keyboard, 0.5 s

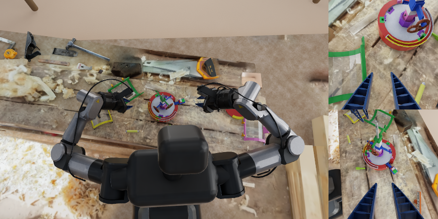R 180 1010 364, -55 80 23, 35 -2 94, 28. L -190 1160 400, 54 81 23, 49 -7 -87, 33. Camera 1271, 1 95 30, 100 -1 0

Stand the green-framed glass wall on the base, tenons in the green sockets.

L> a7 f25 w6 i5 q5 j22 x1
